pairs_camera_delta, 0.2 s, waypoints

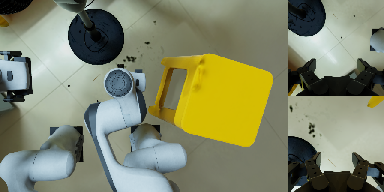R -98 -62 789, -10 -9 99, 0 100 9, 64. L -376 -60 578, -12 -8 99, 1 100 9, 85. Camera 1033, 12 8 -99

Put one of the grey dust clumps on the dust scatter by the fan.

R: position x=-86 y=+4 z=+42 rotation rx=-1.8 ry=-0.5 rz=+0.2 grip=-8 | L: position x=+4 y=+7 z=-38 rotation rx=-0.9 ry=+0.0 rz=-0.1
